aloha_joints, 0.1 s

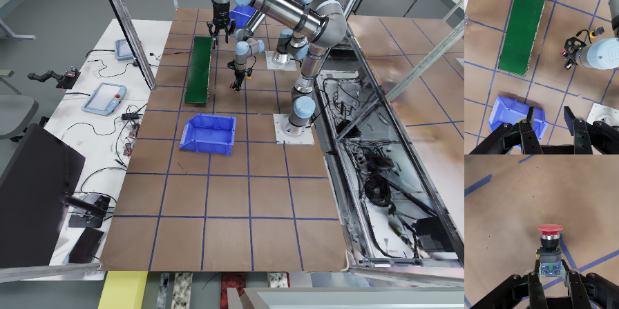R joints 124 -71 113 -133 -91 60, 370 34 49, 0 0 -100, -44 -90 0, 34. L joints -98 -95 -66 -109 90 65, 487 177 466, 0 0 -100, -95 -32 0, 50. Camera 446 1133 1019, -3 -48 -88, -100 -1 4
[-1.707, -1.652, -1.151, -1.897, 1.576, 1.135, 0.58, 2.165, -1.232, 1.966, -2.320, -1.591, 1.043, 0.39]

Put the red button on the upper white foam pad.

[-1.707, -1.652, -1.151, -1.897, 1.576, 1.135, 0.58, 2.165, -1.249, 1.953, -2.291, -1.591, 1.044, 0.00]
